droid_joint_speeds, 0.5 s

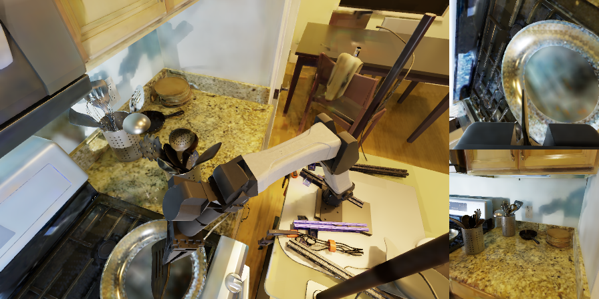R joints 42 121 112 -40 6 96, 408 406 177, 56 36 -74, -61 -42 -67, 5. Camera 242 491 704, 22 -63 -75, -94 -33 0

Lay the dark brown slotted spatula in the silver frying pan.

[-0.16, 0.23, 0.00, 0.20, -0.28, 0.07, 1.00]
